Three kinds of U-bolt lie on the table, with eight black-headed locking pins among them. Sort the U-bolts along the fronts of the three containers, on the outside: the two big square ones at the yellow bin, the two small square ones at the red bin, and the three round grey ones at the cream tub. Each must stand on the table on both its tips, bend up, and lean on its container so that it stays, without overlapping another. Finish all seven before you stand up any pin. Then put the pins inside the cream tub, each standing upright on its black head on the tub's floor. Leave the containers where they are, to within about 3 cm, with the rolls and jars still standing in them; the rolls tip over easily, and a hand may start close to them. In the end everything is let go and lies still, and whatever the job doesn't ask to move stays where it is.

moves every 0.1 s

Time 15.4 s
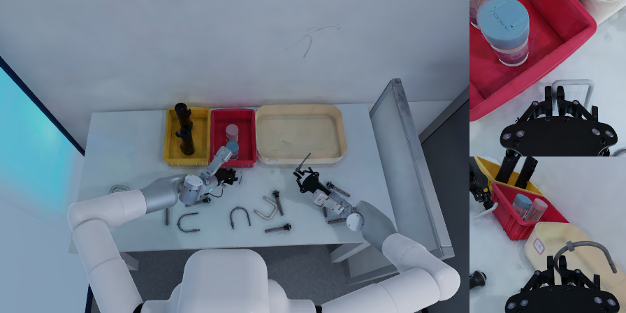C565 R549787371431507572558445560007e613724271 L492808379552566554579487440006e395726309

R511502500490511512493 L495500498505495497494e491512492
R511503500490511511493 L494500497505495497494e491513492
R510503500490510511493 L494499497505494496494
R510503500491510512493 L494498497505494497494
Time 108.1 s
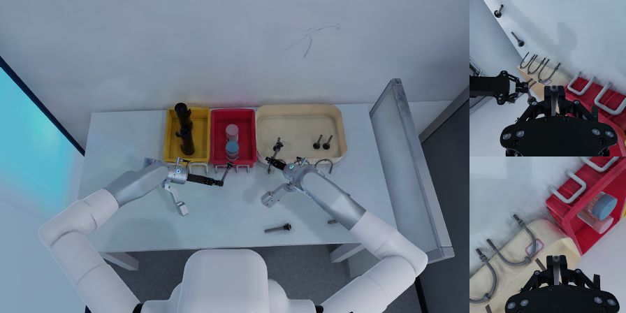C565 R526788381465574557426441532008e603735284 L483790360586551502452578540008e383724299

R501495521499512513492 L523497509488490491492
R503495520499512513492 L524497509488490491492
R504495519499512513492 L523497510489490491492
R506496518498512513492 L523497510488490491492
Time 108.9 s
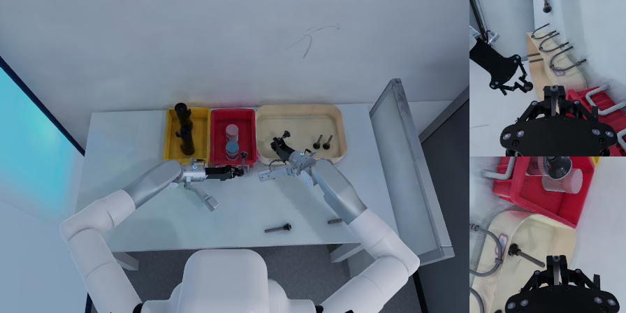C565 R529782395459561568469421553008e601741284 L502786369594531515469595496008e391734304

R511498515498512514492 L523495511488491492492
R512498514498511514492 L523495512487490492492
R513498513497511514492 L523496511487491492492
R514499512497512514492 L522496511487491492492
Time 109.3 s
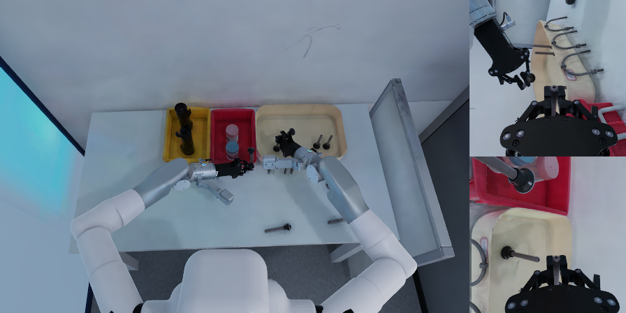C565 R533780401458554573495419558008e600744283 L511783374594524523482595475008e396737306

R514498512498512514492 L521496511486491492492
R515499511497511515492 L521495511486491492492
R516499510497511515492 L521495512486491492492
R518500510497511515492 L521495512486491492492
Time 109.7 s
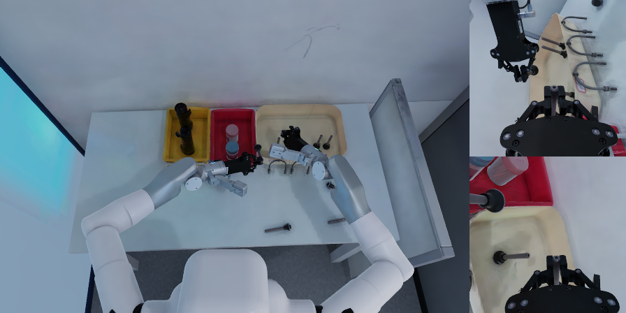C565 R539778405458547578522422559008e599747281 L519781379593519532497589454008e401741308

R518500508497511515492 L520496512486491493492
R519500508497512515492 L520496512486492493492
R518500507497511515492 L520495512486492492492
R519501506497510515492 L518496512485492492492
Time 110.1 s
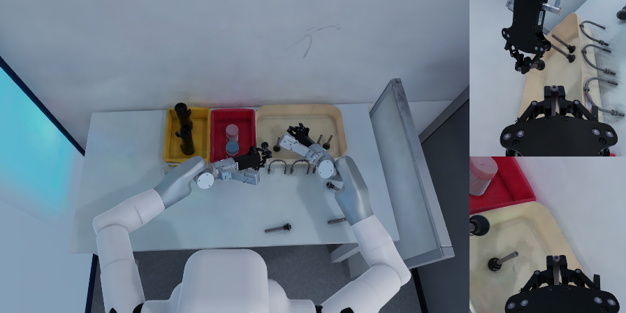C565 R545776408461541582547432556008e598750279 L527778384590517539513576437008e407745309

R520502506497511515492 L518497512485492493492
R520503505497511515492e494514492 L517497513485492493492
R519503504497510516492 L517497512485492492492e518514499
R520504503497510516492 L515499512484491492492e518514498
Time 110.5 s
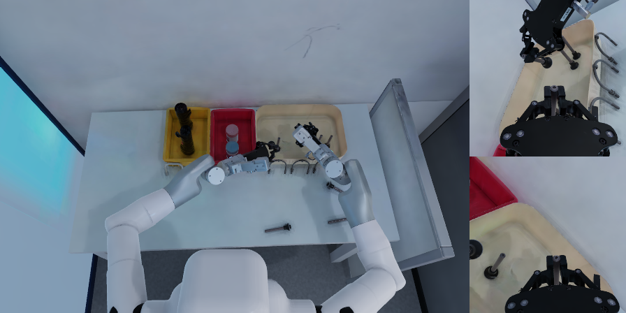C565 R553775411464535587569447550008e596755276 L533777390587517546528559424008e414748310

R521505503497511516492 L514500512484491492492
R520506502497510516492 L513501512484492493492
R519507501496510516492 L512503512484492492492
R518509501496510516492 L511505512484492492492
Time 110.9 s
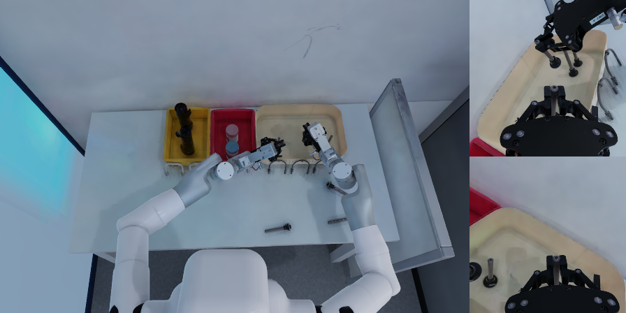C565 R560776412469530590585467540008e594759273 L538777395583520552543536417008e422752310

R516510501497509516492 L510507511484492493492
R515514500496509515492 L508509511484492493492
R514515499496509515492 L507511511484492493492
R511519498496509515492 L505517510484491493492
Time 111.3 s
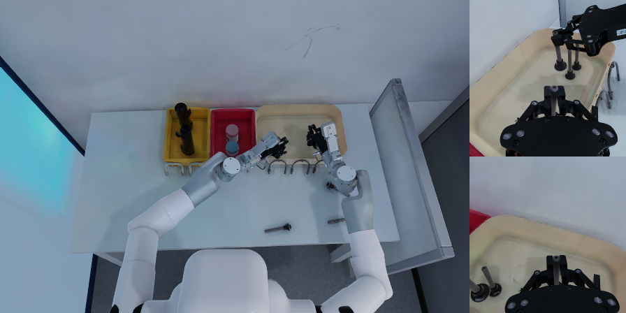C565 R566780412474528593595489530008e591763271 L541781399579524556555512417008e429754309

R510522498496509515492 L503519508484491494492
R505528498497505509492 L502526504491495497492
R502531499499501502492 L501528502
R501529499 L500528499
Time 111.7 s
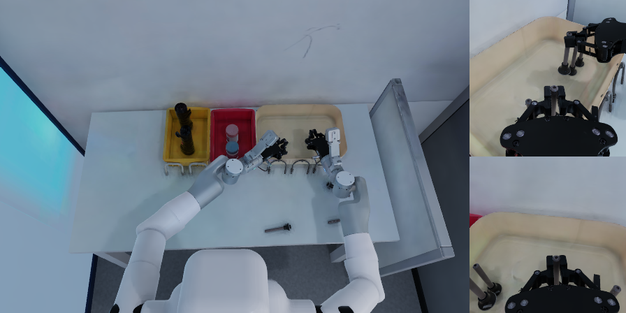C565 R568789412477527594597499524008e587767270 L542790401577527558560501420008e434757307

R500526499 L500524498
R500518499 L501516498
R499514499 L500513498
R499509499 L501509499
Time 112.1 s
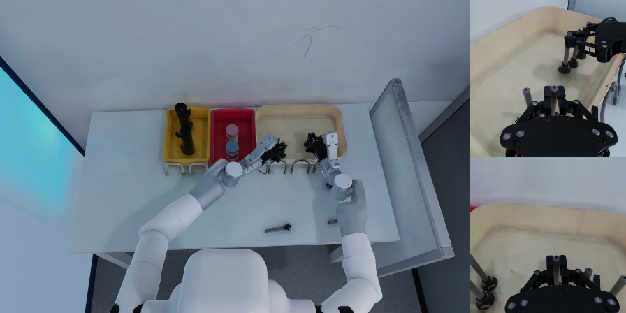C565 R568794412477527593597500524008e586768271 L542795401577527558561501420008e436758307

R499507498 L501507499
R500505499499500500514 L501504498499501500514
R500504499499500500512 L501503498499501500512
R500503499500500500510 L500503499500500500510
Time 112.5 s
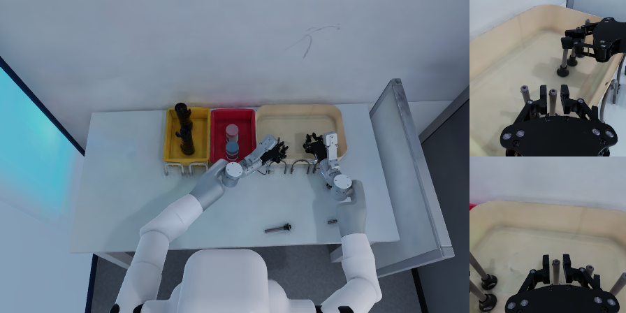C565 R568795412477527593597500524018e586768271 L542796401577527558560500420018e436758306

R500503499 L500502500
R500504499 L500502499
R500504499 L500502499
R500502499 L500502499
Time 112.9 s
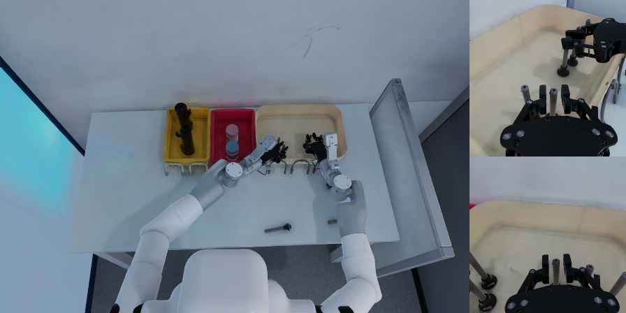C565 R568795412477527593597500524019e586768270 L542796401577527558560500420019e436758306

R501499495 L497499497
R502497490 L493497494
R504489487 L488490492
R505484484 L487484490
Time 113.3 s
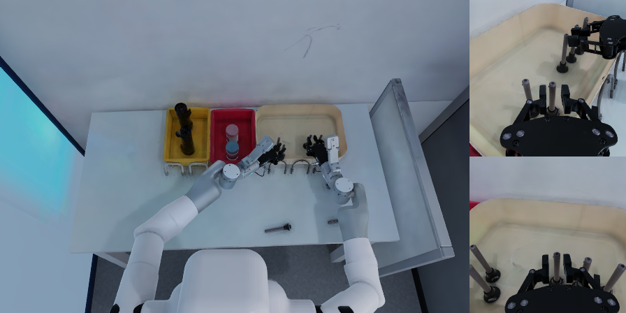C565 R568793408477528593597500524019e588768267 L539794398577528558560501420019e431759306

R505471486 L489470491e472493502
R504462487 L491461492e474490504
R502472494 L495472496
R501489498 L499487499
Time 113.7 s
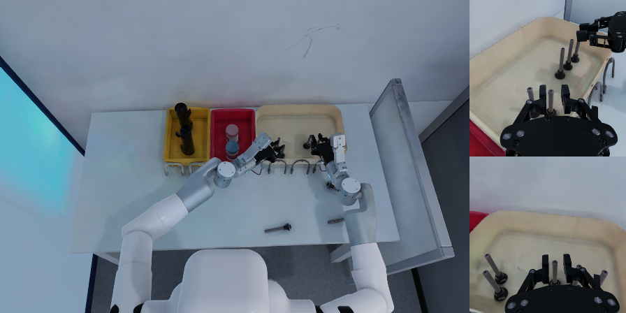C565 R569783404477527593597499524019e592766263 L536784396577527558560500420019e423757307

hold
hold
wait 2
R499499501500498492508 L499500497505503503500
R497500503501496484508 L498500494510506506500
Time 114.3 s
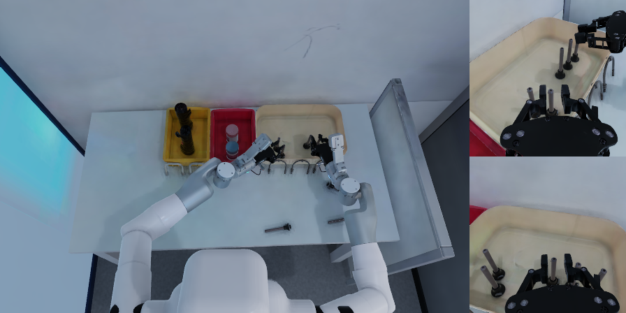C565 R569784404477529593596492526024e593765263 L535784395578527557558506418019e422756307

R495498505503495481505 L497501490512508508500
R494498505503495482500 L497500488513509508500
R494499506503495482500 L497501485513510508500
R494499506503494481500 L496502484513510509500
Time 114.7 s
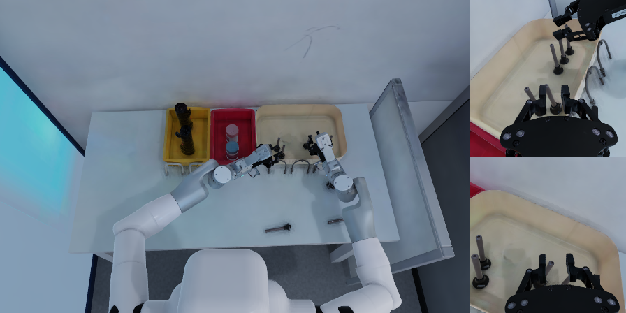C565 R567784406479532592588466532026e595762266 L534784390582526551545527415019e417754307

R494500506503494481500 L496502483513510509500
R495501506504494482500 L496501482513510508500
R495501505504493482500 L496502480513510508500
R496503504503493482500 L495503480513510508500
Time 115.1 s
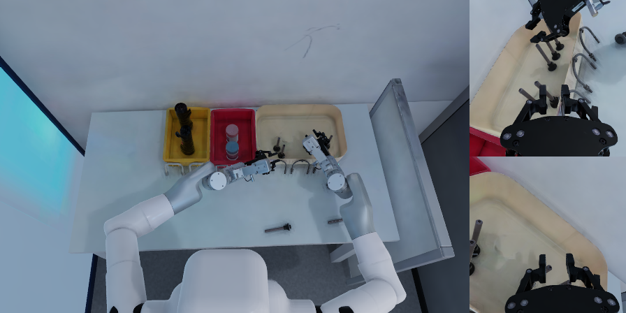C565 R565785407479533592573442537026e597758269 L532785382586526545529548417019e411750307

R497502504504493482500 L496503479513511508500
R497502503504493482500 L495503479513511508500
R499503502504493483500 L495503479513511508500
R499502502504492483500 L495503479513511508500
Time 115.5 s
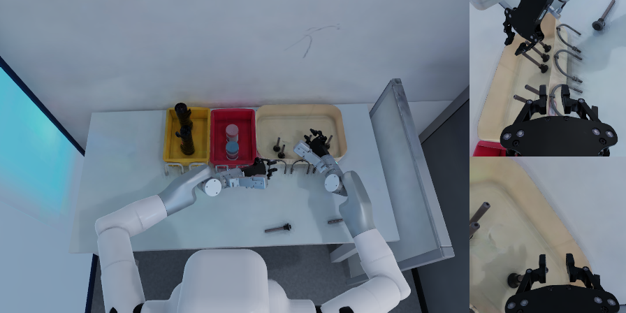C565 R564786408478533592552424540026e599755271 L530786374589528536510565425019e406747307

R501503501504492483500 L495503479513511508500
R502502500505492483500 L495503480513511508500
R503502499505492483500 L495503480513511508500
R504502498504491483500 L496503480513511508500
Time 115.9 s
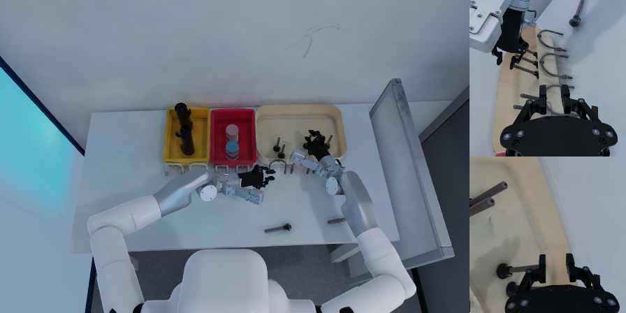C565 R564787408475533591526412539026e601751271 L528787366591532528491578439019e402743307

R505502497504490483500 L496503480512511508500
R507502496504490483500 L496503481512511508500e493494499
R508502495505490484500 L496503482513512508500e494495499
R508501495505490484500 L496502482512512507500
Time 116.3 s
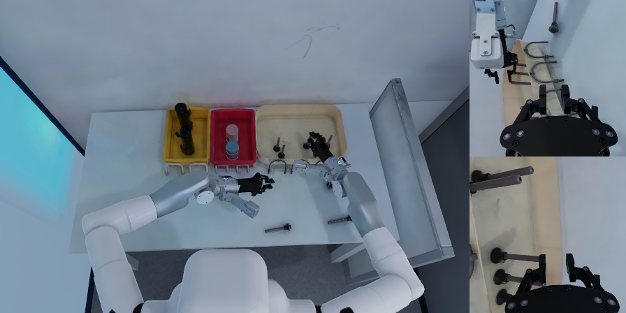C565 R566788406469534589498406535026e604747271 L526789358591538519473586457019e400740307

R510502493504490484500 L496503483512512507500
R510501492504490485500 L496504483512512507500
R512501491503489485500 L496503483512512507500
R512501490503489484500 L496503483513512507500
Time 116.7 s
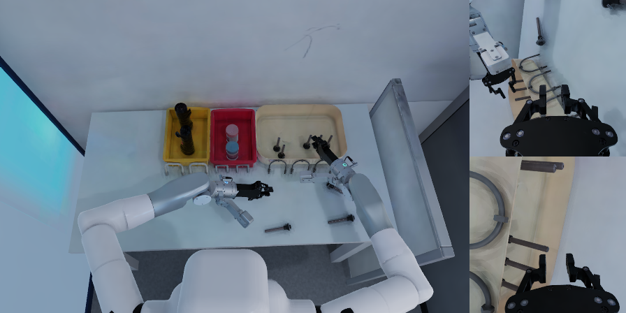C565 R569788402463537585472408528026e607743269 L525790351589544511459589478019e398736308

R515500490503489484500 L497503484513512507500
R514500488502488485500 L497504484512512508500
R516500487502488485500 L497503485512512508500
R516500487502488485500 L497503485512512507500
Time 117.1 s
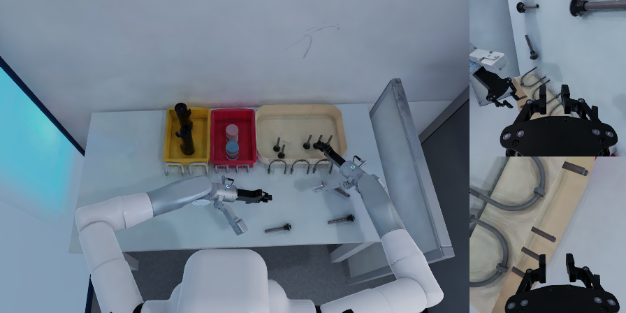C565 R574789396457543579449416517026e610737267 L523792345585552505448585502019e398732309

R516501486502488486500 L497504485512512507500
R517501485501488486500 L497504485512513507500
R518502484500488485500 L497504486512513507500
R518501484501489486500 L497504487512513507500
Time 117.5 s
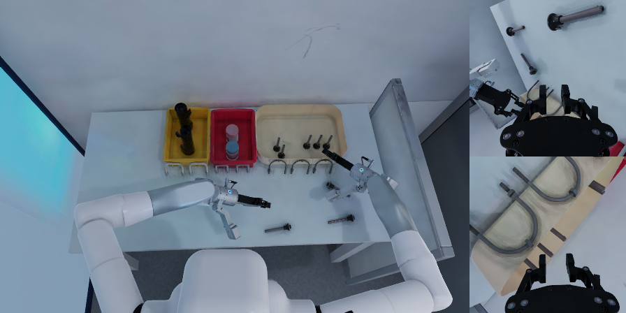C565 R580790389452551571430429505026e612733265 L522794339580560499443577527019e398728310

R517502483500489487500 L497504486512513507500
R517504482499488486500 L497503487512513507500
R518504483499488486500 L497504487512513507500
R518505482499489487500 L498504487512513507500
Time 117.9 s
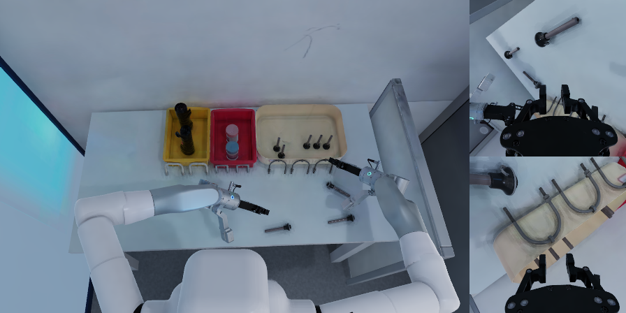C565 R585792383452561563419442494026e614729264 L520795335574567497442567547019e400724311

R518506482498489487500 L498505487511513507500
R517507481497489487500 L497505488512513507500
R517506482497489488500 L497505489512513507500
R517507482497489487500 L497505488512513507500
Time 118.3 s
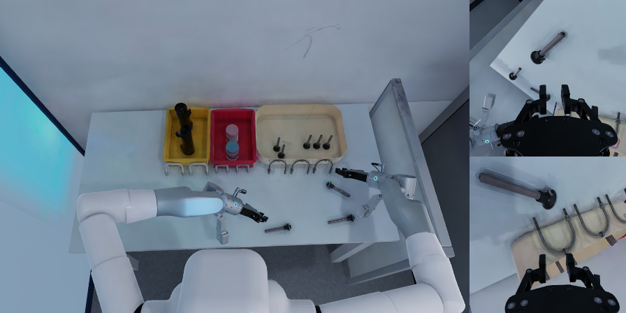C565 R592796373455573551411459479026e615726262 L519797330566575496448549570019e403720313

R517507482498489487500 L497505490512513507500
R515506481497489488500 L497505490512514507500
R514506481497489488500 L497505491512514507500e508495504
R513506482497488488500 L497505491511513507500e508496503
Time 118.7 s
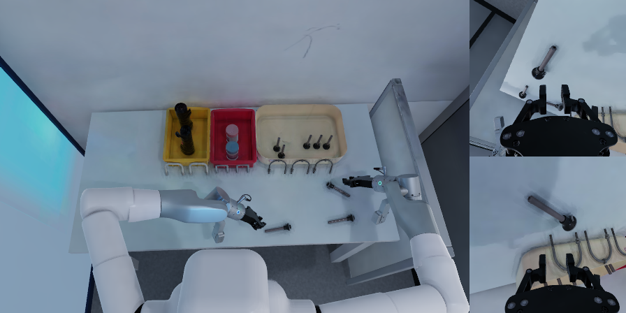C565 R599799365461583540410474466026e616723261 L517800326557582498459531586019e406716315

R513506482497488488500 L499504492511512507500
R511504484498490489500 L499504493511512506500
R507502490499494493500 L499503495507508504500
R505501492500494494500 L499503496506507504500
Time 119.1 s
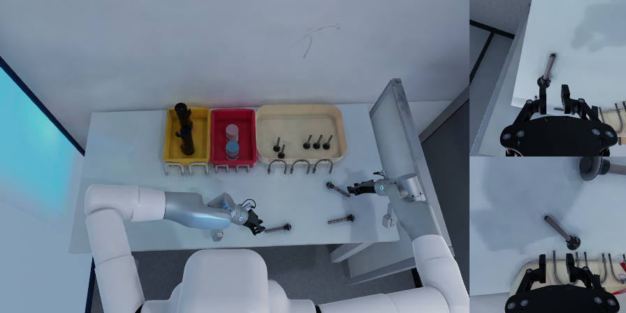C565 R603801359468589533412485455026e616721260 L517801324552586501470517594019e409714316

R505502491500493493500 L499503498507507504500
R505501491500494494500 L499503497506507503500
R503501493500495495500 L499503498505506503500
R503501494501495495500 L499503498505505503500
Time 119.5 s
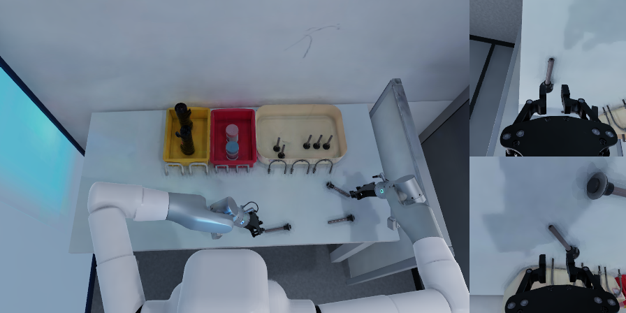C565 R604802356473591531415493448026e617720258 L517802323548588503478508597019e411712317

R503501494501495495500 L500503498506506503500
R504502493501495494500 L500504498506506503500
R503502494501495494500 L500504498505506503500
R501501496501497497500 L499502499503504502500
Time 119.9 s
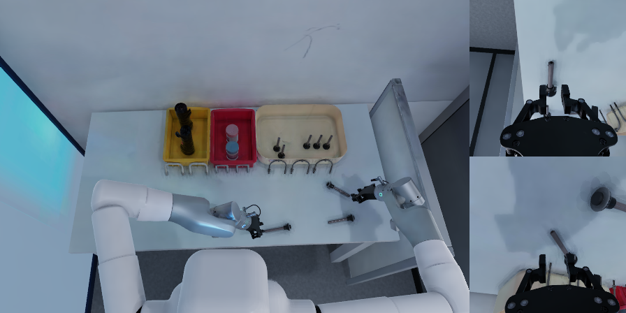C565 R605802354478592531419500442026e617719256 L517803322546589506485501599019e414711317

hold
hold
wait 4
R496514504 L508513500
R492528508 L515526501
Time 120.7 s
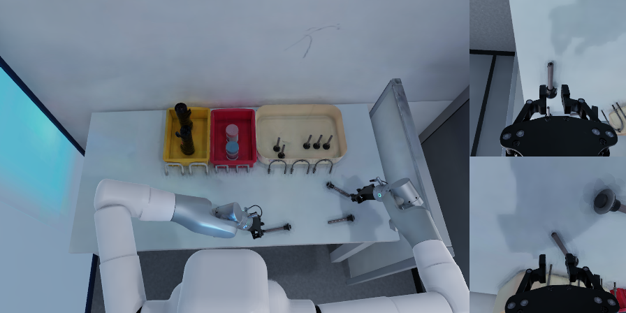C565 R605805355478592532419501442026e617720257 L519806323545589507486500599019e416712318

R491529506 L514528500500501501500
R494522505 L510522501
R497518506 L509518501
R497515505 L506515501
